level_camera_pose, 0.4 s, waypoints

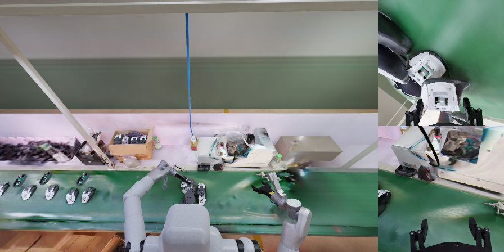R 436 986 424, -27 60 75, 94 0 34, 70. L -32 1204 556, 73 67 -16, -35 56 75, 70. Camera 1254, -1 71 70, 100 2 0
R609746356473560575594500534070 L492801389573567484465556575070

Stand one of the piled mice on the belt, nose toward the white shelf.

L492801389574566484465556575021
